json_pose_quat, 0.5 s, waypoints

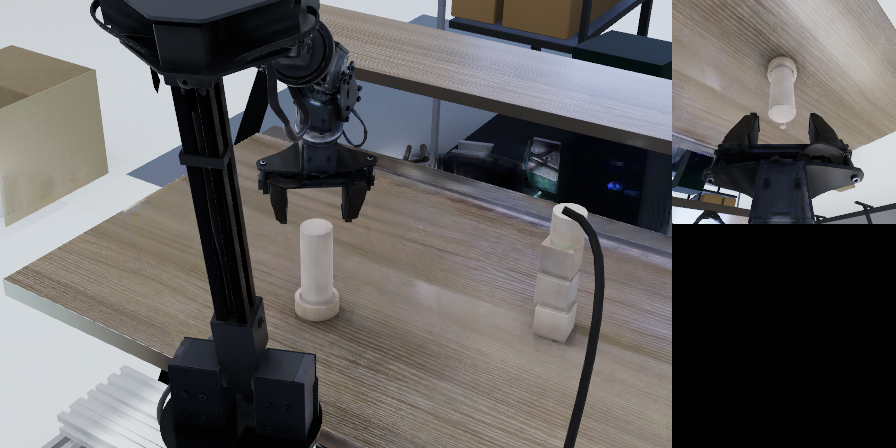R 239 107 118, 27 23 -94, -63 78 1, 50. Camera -404 -333 554, 72 47 -51, 54 -84 0
{"arm": {"position": [0.239, 0.107, 0.118], "rotation": [0.166, -0.325, 0.929, 0.063], "gripper": 0.050}}

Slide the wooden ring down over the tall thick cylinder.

{"arm": {"position": [0.241, 0.106, 0.142], "rotation": [0.183, -0.325, 0.926, 0.061], "gripper": 0.051}}
